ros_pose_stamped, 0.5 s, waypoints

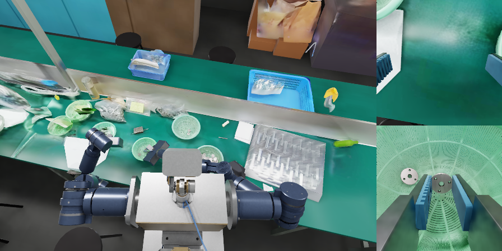R 409 250 39, 41 65 -65, 84 -54 0, 20. L 390 429 126, 27 -1 -96, 0 -100 1, 92. Camera -175 -12 1285, 53 0 -85, 2 -100 1
right_pose: {position: {x: 0.4089, y: 0.2500, z: 0.0393}, orientation: {x: -0.796, y: -0.436, z: -0.367, w: 0.204}}
right_gripper: {position: 0.0196}
left_pose: {position: {x: 0.3902, y: 0.4290, z: 0.1259}, orientation: {x: 0.991, y: 0.003, z: 0.136, w: 0.004}}
left_gripper: {position: 0.0917}

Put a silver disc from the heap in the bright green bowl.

right_pose: {position: {x: 0.4107, y: 0.2494, z: 0.0385}, orientation: {x: -0.795, y: -0.438, z: -0.367, w: 0.203}}
right_gripper: {position: 0.0269}
left_pose: {position: {x: 0.3902, y: 0.4289, z: 0.1259}, orientation: {x: 0.991, y: 0.002, z: 0.136, w: 0.004}}
